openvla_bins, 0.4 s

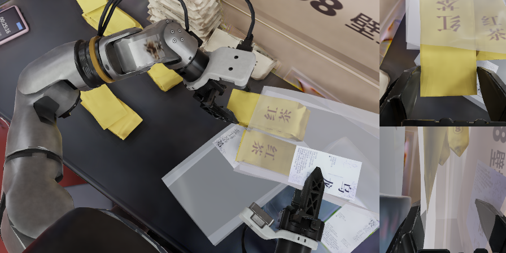R 191 80 565, 33 -90 27, -5 -31 -95, 50. L 82 -38 597, 69 48 55, -37 88 -30, 56. Camera 697, 0 -28 -96

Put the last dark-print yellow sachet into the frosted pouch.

128 128 129 127 128 128 27 135 130 127 128 128 128 48
